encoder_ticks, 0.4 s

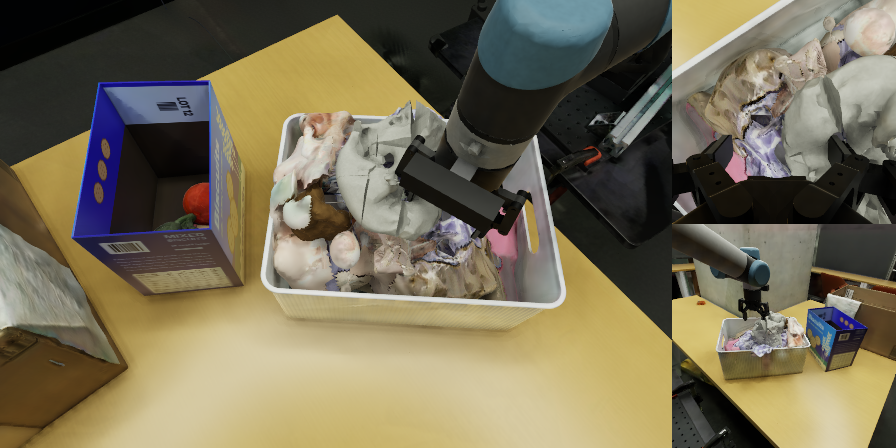R joints -188 -69 97 -119 -92 -22, 616 38 198, 1 -3 -100, 24 -97 4, 85. Camera 893 143 686, -30 -34 -89, -74 67 -1
-95,1264,3150,697,1004,1797,85

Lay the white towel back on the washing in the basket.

-109,1238,3192,674,1006,1566,85
